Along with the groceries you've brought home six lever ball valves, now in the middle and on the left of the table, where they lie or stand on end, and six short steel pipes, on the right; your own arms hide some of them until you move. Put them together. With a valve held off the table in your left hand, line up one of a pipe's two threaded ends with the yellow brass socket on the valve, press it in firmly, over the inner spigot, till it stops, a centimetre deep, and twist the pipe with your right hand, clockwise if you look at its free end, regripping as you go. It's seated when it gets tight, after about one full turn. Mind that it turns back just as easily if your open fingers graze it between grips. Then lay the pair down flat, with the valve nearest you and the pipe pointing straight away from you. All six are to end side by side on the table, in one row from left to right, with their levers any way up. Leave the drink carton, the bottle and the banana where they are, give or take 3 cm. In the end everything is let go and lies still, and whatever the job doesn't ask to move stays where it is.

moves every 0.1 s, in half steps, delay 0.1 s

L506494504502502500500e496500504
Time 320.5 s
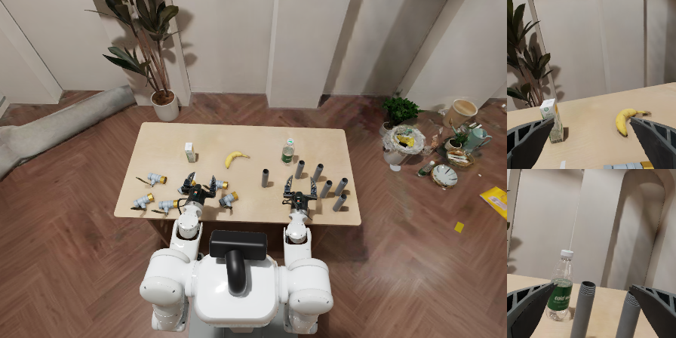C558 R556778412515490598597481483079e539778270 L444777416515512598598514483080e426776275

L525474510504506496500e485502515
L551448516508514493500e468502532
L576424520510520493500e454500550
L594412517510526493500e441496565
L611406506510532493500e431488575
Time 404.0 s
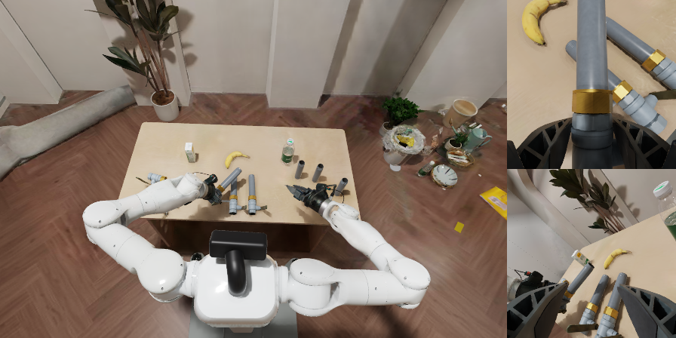C558 R541768394428521566560565546054e607715287 L458800403533587536577497436040e380715334

R539500517520484478500 L501520488492466503490
R539500515518482479500 L503520488490468503490
R539498515520482478500 L503518490492468503490
R539498517520484478500 L501518490492466505490e515526513
R537498515520484478500 L499520488492468505490e517526513
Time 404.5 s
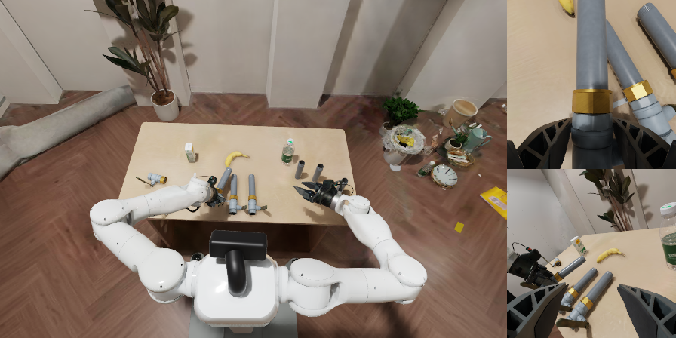C558 R552769397421526555561540568054e606718291 L455806401515592537595497469040e384719338

R537498515520482478500 L501520490492468501490
R537498517520482478500 L497520492492466503490
R537496517520484478500 L498520494492466505490
R537496517520484478500 L502536494494478502490
R537498517520482478500 L502552498496488502490
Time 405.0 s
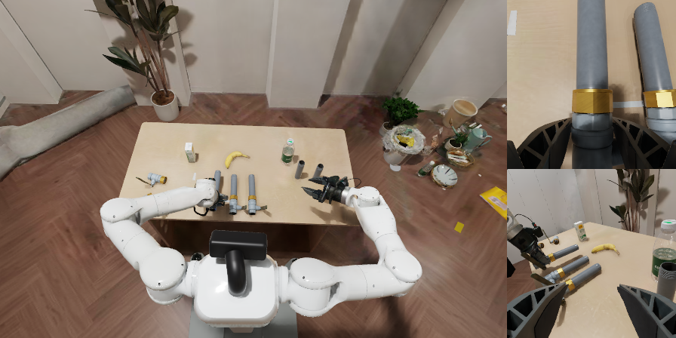C558 R560771399419534547555516582054e605720295 L454811400503594534600498496040e388723341

R535498517520482478500 L502548496
R535496517520482478500 L502536494
R535496515520482478500 L504518496500502500517
R535496515521482480500 L502510498500502500517
R535496515521482480500 L500480494500506500512
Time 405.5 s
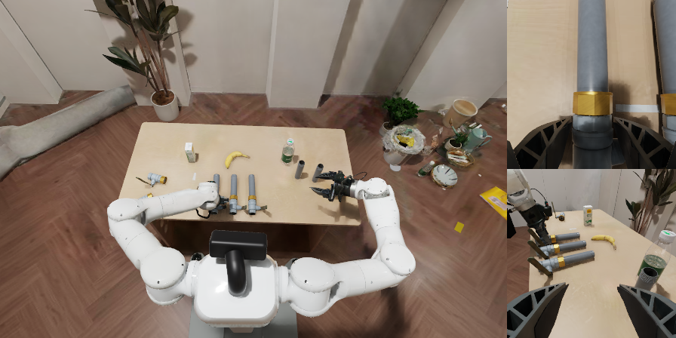C558 R569772401418543539539491592054e604722302 L454817400502594534600498499054e389725341

R537498517520484478500 L493454490500510500500
R535498517520482478500 L475450492500524500500
R535496515520482478500 L459462491500536500500
R535496515516482477500 L449468492500536502500
R537498515510482473500 L451472490500536502500
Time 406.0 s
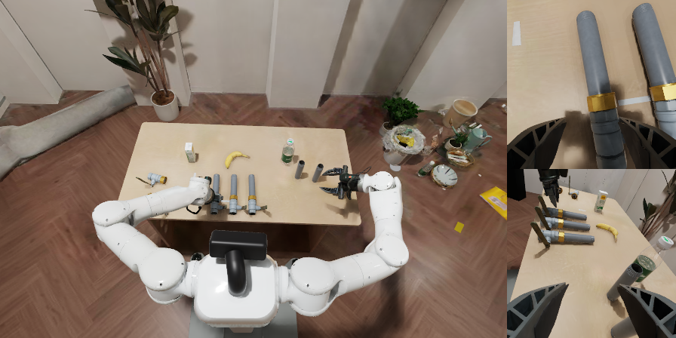C558 R579773404423554533518469593054e601722310 L447805400510594533597498476055e382719335

R533496518504484472500 L451476490500538500500
R529496516500486470500 L447482488498538500500
R529494514500486470500 L443494488498536502500
R529496514498486470500 L437502491498536502500
R529496514496486470500 L435510487498536502500
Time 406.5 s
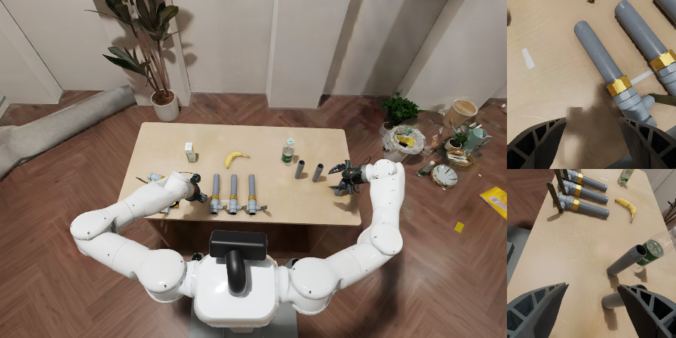C558 R588775406437575522496469595054e597719319 L435799400522593529582498442055e374713324

R527496514496486470500 L431512487498534502500
R529496514498486468500 L433512487496536502500
R529496512498484468500 L433510489498536502500
R529496512496484470500e480466532 L433510491498534502500
R531498512496486468500 L431512489496534502500
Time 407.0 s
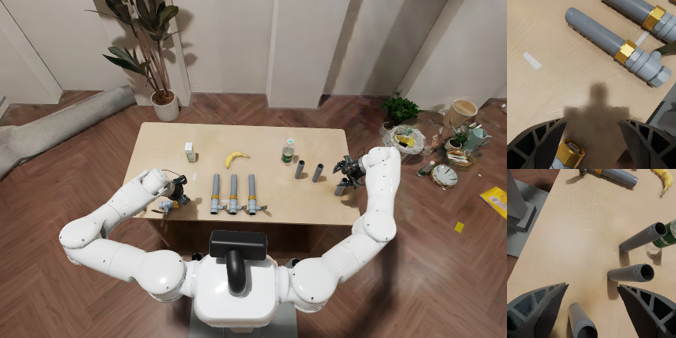C558 R596776408459590511475477594054e592714327 L419799399531593521557500418055e371710317

R533496512495486466500 L433512489498534502500
R529498512496486468500 L431512489498534502500
R515498509499492484500 L457512489496520502500
R513498507499492486500 L463512491496516502500
R522500504496492480500e489478513 L465512489498524502500
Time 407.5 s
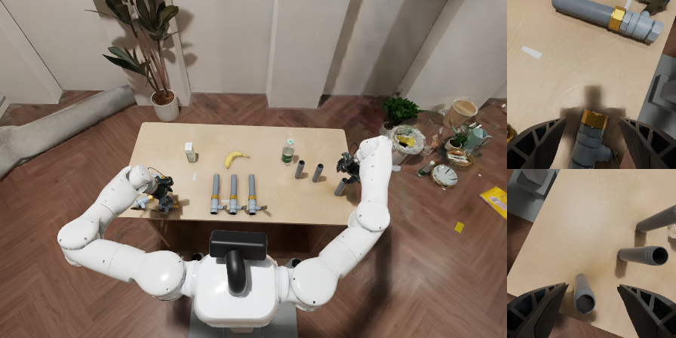C558 R603776410482598504460489591054e588709333 L405799399536592513531501405055e370710317

R517498507497490482500e487474513 L455514491498522502500
R516494503499494488500 L475512490496512502500
R510496505499496490500 L479512490496508502500
R512498503499496488500 L481512487496514502500
R508498503499496490500 L477514490496512502500
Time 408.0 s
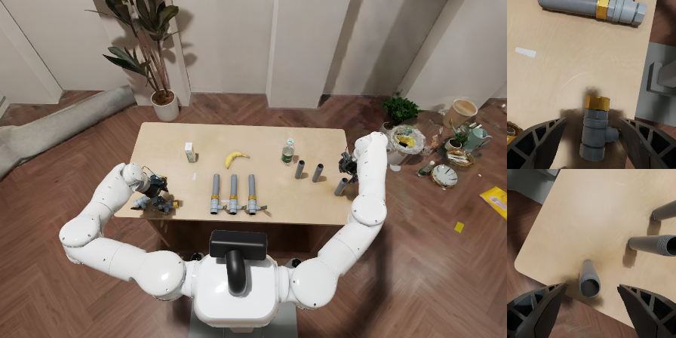C558 R606776411492600502455495589054e586707334 L399799398537592509519502402055e371710319

R508498501499496492500 L481512489496510502500
R510500501499496492500 L481512487496508502500
R508500503498496494500e491484509 L483512487496510502500
R506500504498496494500e489482511 L483514489496510502500
R510494503499498492500 L487514489496506502500
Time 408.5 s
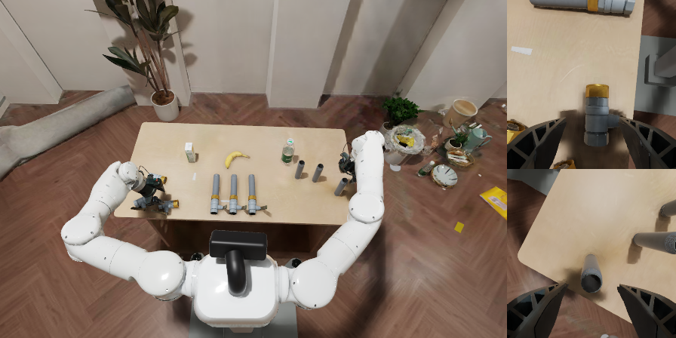C558 R608777412498600500452499588054e585705336 L396798399538592506511502401055e372710320

R504496502 L493514488494502502500
L497514488
L499512488
L499512486
L499512486
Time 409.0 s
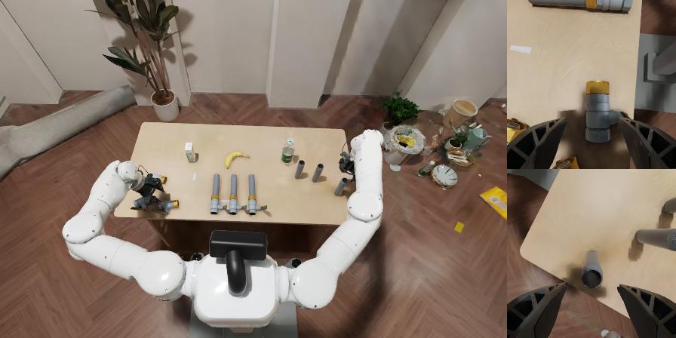C558 R608777412500600500451500587054e585704336 L395799398538593505510501401055e372710321

L499510490
L500506494
hold
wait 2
R500528500 L512526501
R500552500 L522548502
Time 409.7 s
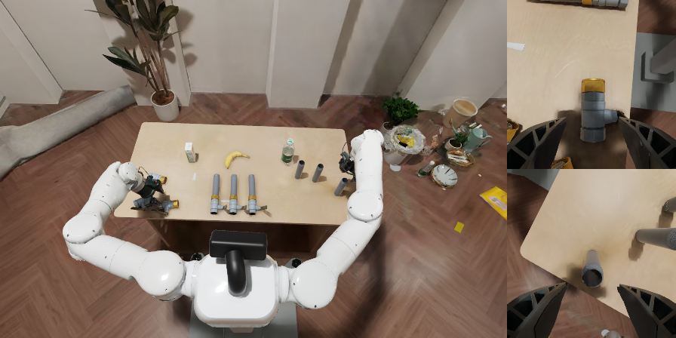C558 R609779413500600501452499588054e584705336 L396803397537593504510500400055e373711322

R500546494 L518538499
R498538496 L512532499
R498538500 L514532505
R498540498 L514532501
R498534498 L510526501
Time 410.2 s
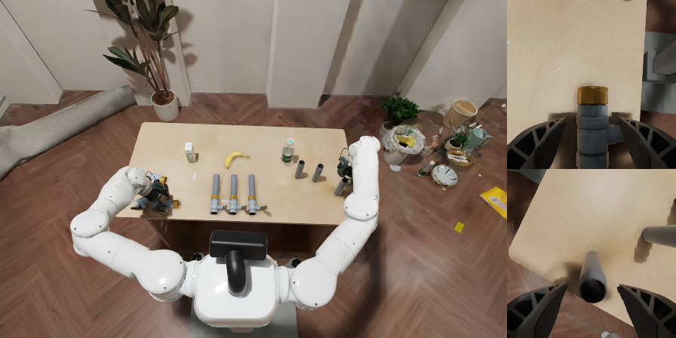C558 R609788412500600501452499588054e583709337 L400811397537593503509500400055e374713325

R496520498 L504514502
R496516498 L504512502
R496518500 L504514504
R498520498 L504514502
R498518498 L502514502
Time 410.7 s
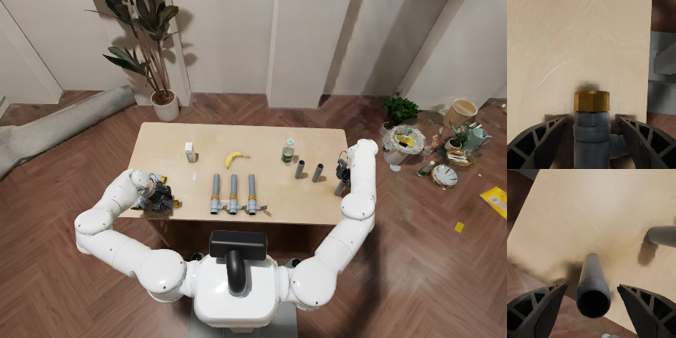C558 R609792412500600501452499588054e582711338 L401815397537593503509500400055e375714327

R498518498 L502514502
R496518498 L502514502
R496512498 L502508502
R496506500500500500464 L500504502502498500467
R496504500500500500464 L500500504502498500467
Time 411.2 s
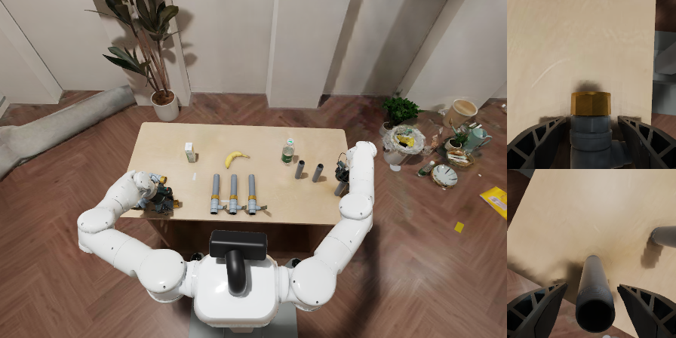C558 R609795412500600501452499588039e581713339 L402818398537593504510500400042e376715328

R498504498498500500479 L500500500500500500480
R500502498498500500486 L498500500500500500483
R498502500500498500486 L498500500500500500483
R496502500500498500485 L498500500500500500483
hold
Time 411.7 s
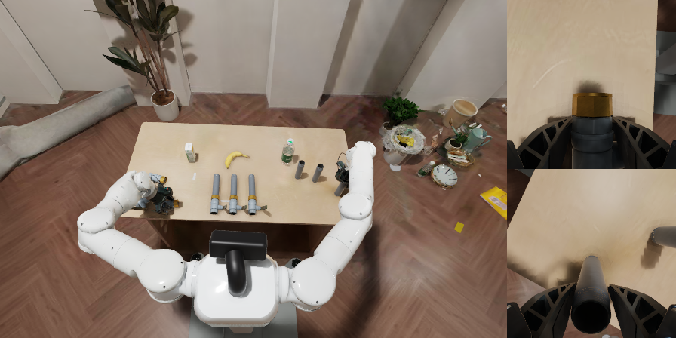C558 R609795412500600500451500587033e582712338 L402818398537593504509500400040e376715328

hold
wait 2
R488480497502498502490 L502480502
R477456494504496506490 L506460502
R463454493513494511490 L527456508504504496490
R451464492519494517490 L543462513505508492490
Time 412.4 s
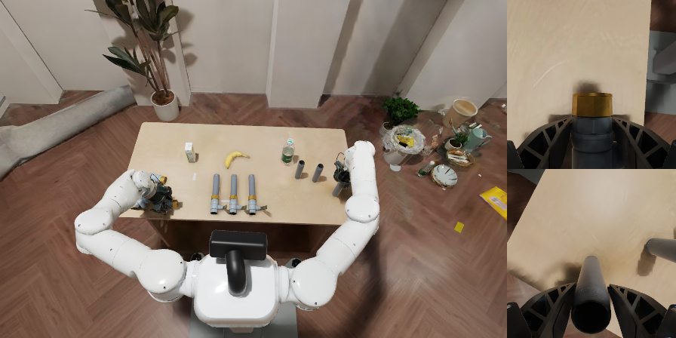C558 R603791411496600503449495586033e587709333 L403814397537593503509499400040e375714327

R443472486517490519490 L551468512505510492490
R445472486517490517490 L551470514505510492490
R441472488519492517490 L553470514505510492490
R441472488519492517490 L555470514505510492490
R443472488519490517490 L555470514505510492490
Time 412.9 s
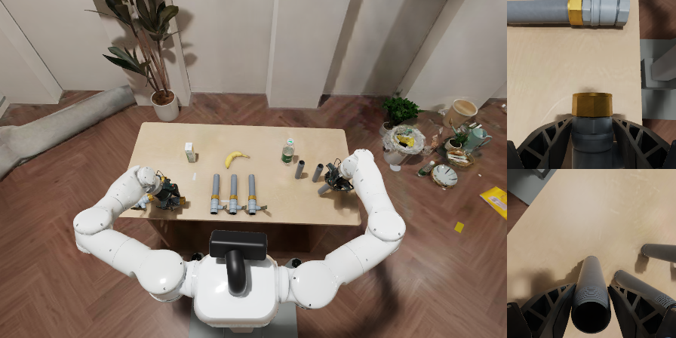C558 R584786406477596518444472578033e599706317 L415808398543590502500502400040e376712328

R441472488519490517490 L555470514505510492490
R441472486517492517490 L555470512505510492490
R441474488517492517490 L555468512505510492490
R441474488519492517490 L555468512505510492490
R441476486519492517490 L555468512505510492490
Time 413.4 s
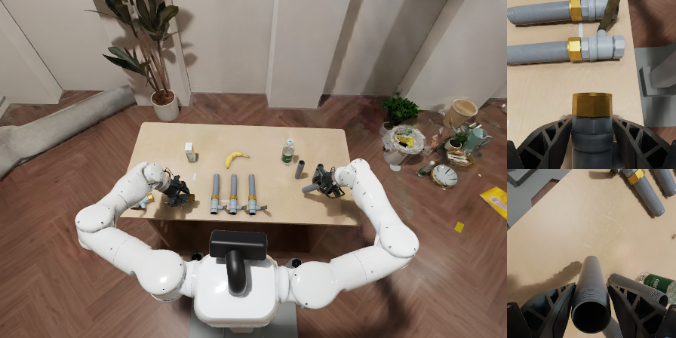C558 R569782403462588528443454568033e603707308 L426803400547588501493504400040e377712330

R441476486517490517490 L555470512505510492490
R441476486517490517490 L555468512505510492490
R441476486517490519490 L555468512505510490490
R441476486517492519490 L555468512505510490490
R441476486517492517490 L553470510505510492490
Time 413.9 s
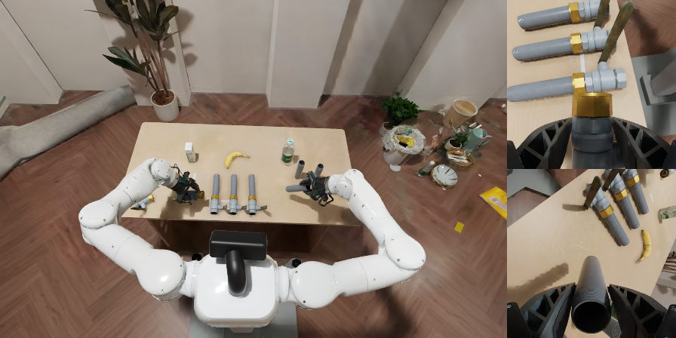C558 R550777398444574536447434553033e606708300 L439797401553585499485508401040e379711333

R439476487517490517490 L553468510505510492490
R439478487517490517490 L555468510505510492490
R439478487517490517490 L555468510505510492490
R441478484517492517490 L555468510505512492490
R441480484517492517490 L553468512505510492490
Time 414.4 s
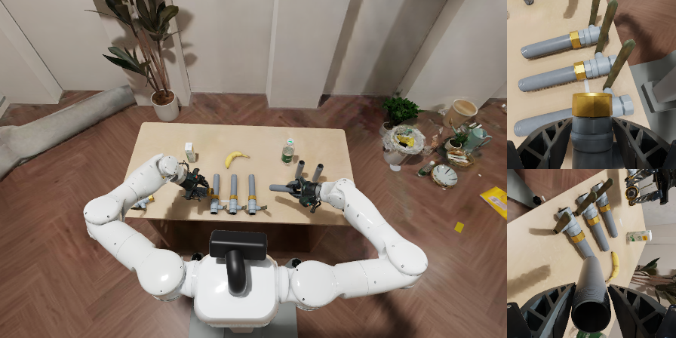C558 R535772394431560541454420539033e606710297 L449793402557582496477511403040e382711337

R439482485517490517490 L553468512505510492490e513508515
R439482485517490517490 L551466512505510492490e513510515
R437480483515490517490 L553470510505508492490
R435480483515490517490 L551472510505508492490
R461488491511494509490e498516504 L535478507504506494490
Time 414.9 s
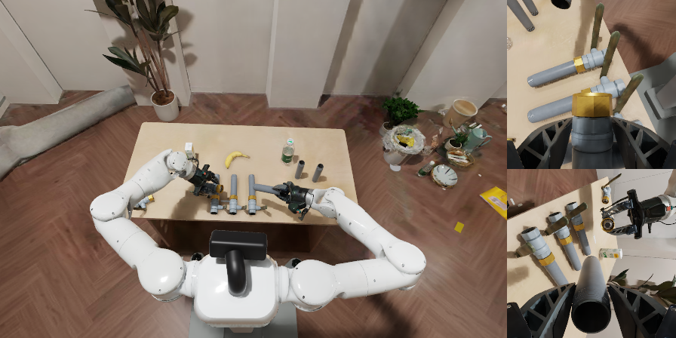C558 R518768390419541541465409522033e606712298 L462787404561579493470515406040e386712341

R467490492509494509490e498516504 L531478508502506494490
R463488493511494511490 L531478508504506494490
R461488491509494509490 L537476509504506494490
R476488496506496506490 L525480508504502494490
R482496503 L521480506504502494490
